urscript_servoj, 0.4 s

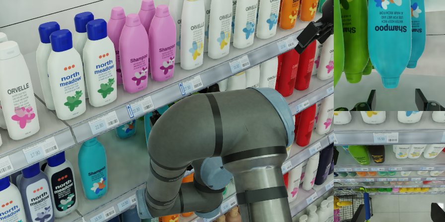R joints -72 -54 -112 -77 82 16, 377 -363 410, 47 0 -88, 0 -100 0, 87. L joints -117 -138 -105 63 103 180, 637 -102 195, 97 -24 0, 24 97 0, 58. Camera -234 593 941, 64 -52 -56, -63 -78 0
servoj([-1.2519, -0.9435, -1.9566, -1.3409, 1.4268, 0.2782]) # right
rq_move(1) # right
servoj([-2.0417, -2.4111, -1.8402, 1.1080, 1.7983, 3.1364]) # left
rq_move(85) # left

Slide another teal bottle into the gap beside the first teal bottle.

servoj([-2.0493, -2.4199, -1.8130, 1.0900, 1.8065, 3.1364]) # left
rq_move(87) # left
